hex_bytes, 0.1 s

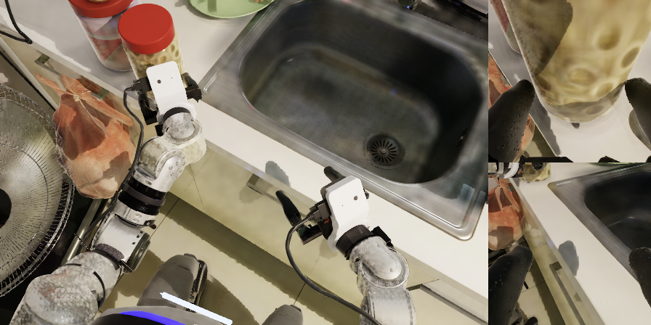R 96 539 208, -45 32 84, 88 0 47, 73. L -147 568 418, -33 32 89, 94 0 35, 72. Camera 618, 0 91 41, 100 0 0

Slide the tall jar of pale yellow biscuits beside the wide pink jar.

80080080080080080012F8057FB80A80B7F8801142
